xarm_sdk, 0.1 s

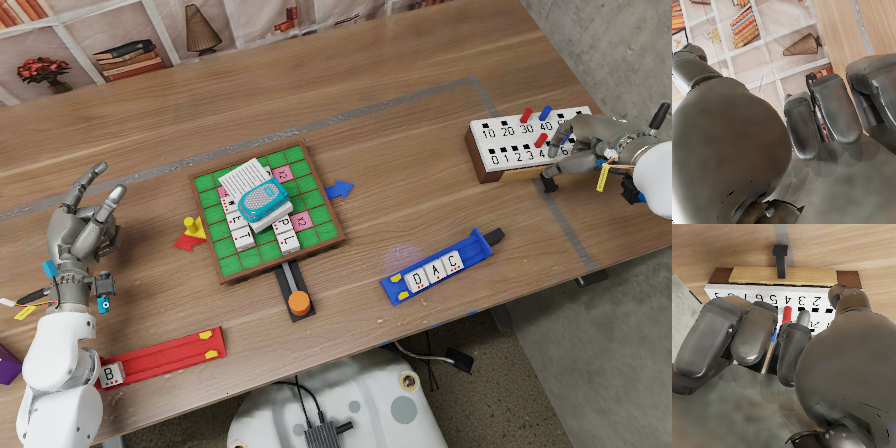R 453 -485 128, 7 11 -99, -66 75 4, 29, tips -62 -144 230, -59 -182 231, -30 -138 133, -6 -138 135, 8 -150 123. L 646 203 150, 39 -92 9, 82 31 -48, 94, tips -80 113 220, -84 227 218, -35 150 122, -17 156 123, 5 158 114. Camera 173 11 783, 41 -15 -90, -35 -94 0
right.set_servo_cartesian([453.1, -484.9, 127.5, 177.7, 7.4, -138.8])
right.set_gripper_position(259)
right.move_thumb(-61.7, -144.4, 230.2)
right.move_index(-59.3, -182.2, 230.9)
right.move_middle(-29.9, -138.2, 133.4)
right.move_ring(-6.2, -138.3, 134.7)
right.move_little(7.8, -149.8, 123.4)
left.set_servo_cartesian([646.1, 203.2, 149.8, -79.4, 60.7, -147.5])
left.set_gripper_position(850)
left.move_thumb(-80.1, 112.6, 219.5)
left.move_index(-83.7, 226.8, 218.4)
left.move_middle(-35.1, 150.2, 122.3)
left.move_ring(-16.6, 155.7, 122.7)
left.move_little(4.8, 158.3, 113.9)

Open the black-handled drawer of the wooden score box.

right.set_servo_cartesian([445.2, -500.2, 115.0, 178.9, 4.0, -139.0])
right.set_gripper_position(266)
